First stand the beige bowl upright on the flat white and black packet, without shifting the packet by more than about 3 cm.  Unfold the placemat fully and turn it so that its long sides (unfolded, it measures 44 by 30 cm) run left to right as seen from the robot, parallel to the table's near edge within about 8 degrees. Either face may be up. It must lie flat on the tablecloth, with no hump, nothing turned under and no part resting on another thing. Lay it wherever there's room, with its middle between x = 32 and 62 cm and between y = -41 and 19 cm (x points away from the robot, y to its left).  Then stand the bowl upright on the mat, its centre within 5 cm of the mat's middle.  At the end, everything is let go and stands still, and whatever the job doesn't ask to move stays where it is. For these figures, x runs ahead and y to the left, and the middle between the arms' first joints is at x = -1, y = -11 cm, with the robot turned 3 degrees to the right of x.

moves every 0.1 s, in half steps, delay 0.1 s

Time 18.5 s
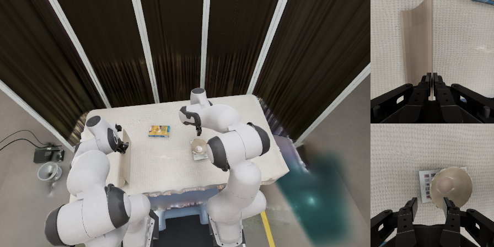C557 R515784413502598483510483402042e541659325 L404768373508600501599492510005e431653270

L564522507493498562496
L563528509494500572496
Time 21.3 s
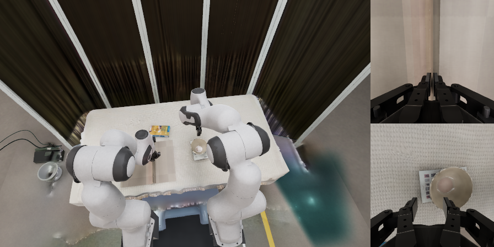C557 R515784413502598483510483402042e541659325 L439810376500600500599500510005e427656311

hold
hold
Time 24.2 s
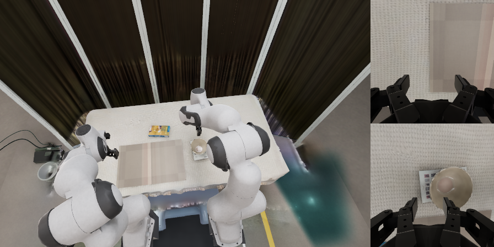C557 R515784413502598483510483402042e541659325 L379774364501600501599499511072e424652272

L374466474
L425480486
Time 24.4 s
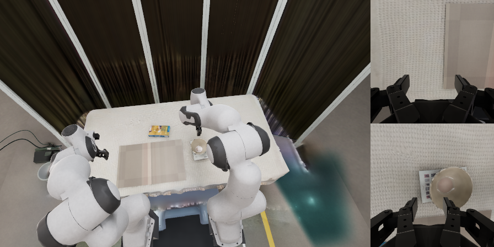C557 R515784413502598483510483402042e541659325 L366771362501600501599499510072e423652273

L476494495
L510504503
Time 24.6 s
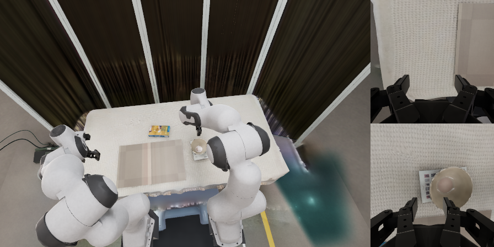C557 R515784413502598483510483402042e541659325 L359769361501600500599499510072e422652274

hold
L492498495
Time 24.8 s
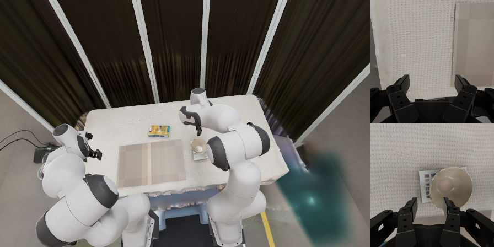C557 R515784413502598483510483402042e541659325 L361769361501600500599499510072e422652275

L496500498
hold
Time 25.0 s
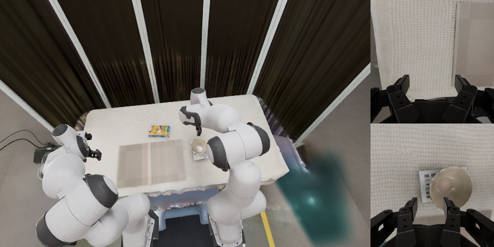C557 R515784413502598483510483402042e541659325 L360769361501600500599499510072e422652275

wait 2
R501530494
R501562488
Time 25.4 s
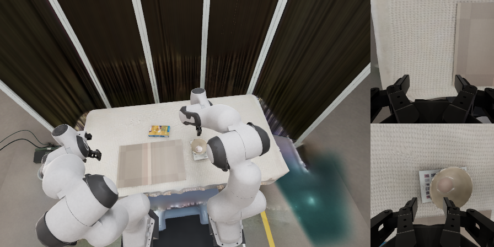C557 R515784412502598483510483402042e541660326 L360769361501600500599499510072e422652275

R502582486
R501574492
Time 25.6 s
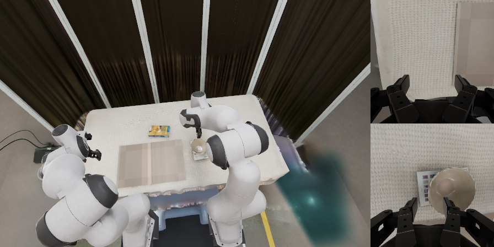C557 R515792411502598482510482402042e541661328 L360769361500600500599500510072e422652275

R501554494
R501550494
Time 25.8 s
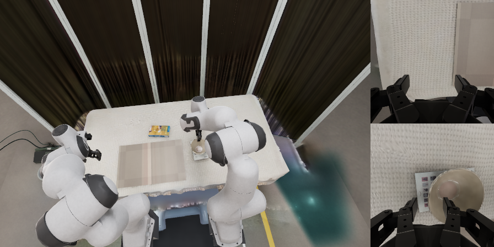C557 R515799410502598482510482402042e540663332 L360769361500600500599500510072e422652275

R500536496
R500520500
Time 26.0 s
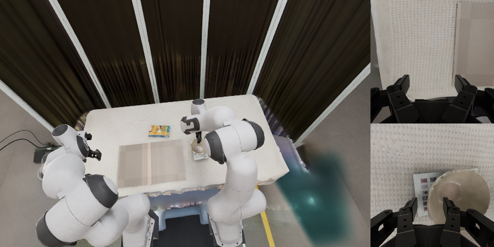C557 R515804409502598482510482402042e540664334 L360769361500600500599500510072e422652275

R500502502500500500460
R500498502500500500460
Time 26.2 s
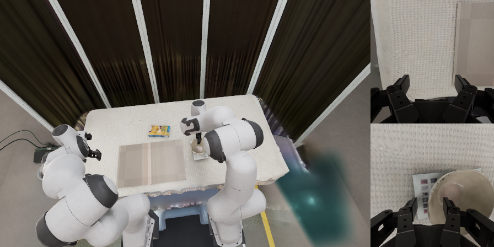C557 R515805409502598483510483402040e539665335 L360769361500600500599500510072e422652275

R500498500500500500461
R500498500500500500470
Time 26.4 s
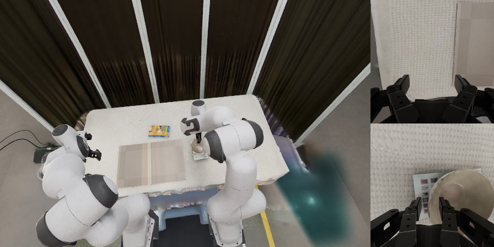C557 R515805409502598483510483402025e539665335 L360769361500600500599500510072e422652275

R500500500500500500479
R500500500500500500488
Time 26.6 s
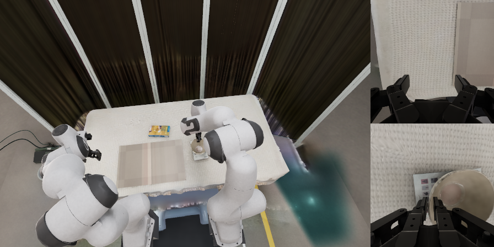C557 R515805409502598483510483402009e539665335 L360769361501600500599500510072e422652275

R500500500500500500494
R500500500500500500494
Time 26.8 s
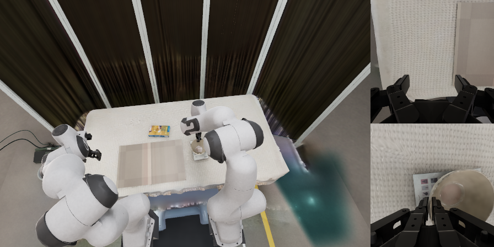C557 R515805409502598483510483402006e539664334 L360769361501600500599500510072e422652275

R492464497500500500494
R484428496
R449424486
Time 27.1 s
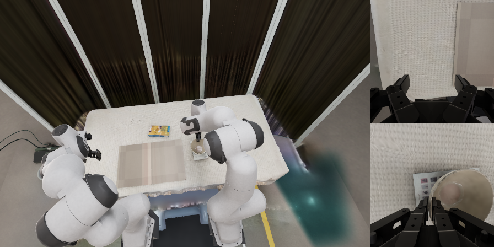C557 R514801409502599483510483402006e540663332 L360769361501600500599500510072e422652275

R422454477
R391496470
